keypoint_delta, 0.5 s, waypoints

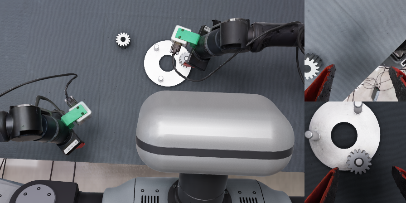R 111 1001 286, -32 94 13, 38 0 93, 61. L -206 993 62, 23 97 -3, 64 -18 -75, 62. Camera 1082, 0 99 15, 100 0 0

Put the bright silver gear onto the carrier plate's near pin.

R548473499500501494505502502 L462508513494504512522490523
